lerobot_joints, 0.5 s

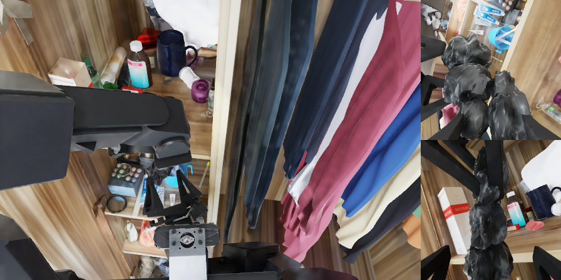R joints -29 0 85 -129 17 -71 31, 288 53 430, 84 30 46, 47 -82 -34, 72. L joints -12 -176 42 118 -50 7 47, 314 41 494, 42 8 -90, 88 21 43, 41. Camera -85 -9 977, 66 -6 -75, -5 -100 3
{"right_j1.pos": -29.4, "right_j2.pos": -0.1, "right_j3.pos": 85.2, "right_j4.pos": -129.0, "right_j5.pos": 17.1, "right_j6.pos": -71.2, "right_j7.pos": 30.5, "right_grip.pos": 72, "left_j1.pos": -11.5, "left_j2.pos": -175.6, "left_j3.pos": 42.4, "left_j4.pos": 118.0, "left_j5.pos": -49.6, "left_j6.pos": 7.3, "left_j7.pos": 47.0, "left_grip.pos": 41}

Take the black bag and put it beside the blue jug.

{"right_j1.pos": -30.4, "right_j2.pos": -1.6, "right_j3.pos": 81.4, "right_j4.pos": -127.3, "right_j5.pos": 12.8, "right_j6.pos": -68.7, "right_j7.pos": 28.9, "right_grip.pos": 73, "left_j1.pos": -11.5, "left_j2.pos": -175.6, "left_j3.pos": 42.4, "left_j4.pos": 118.0, "left_j5.pos": -49.6, "left_j6.pos": 7.3, "left_j7.pos": 47.0, "left_grip.pos": 0}
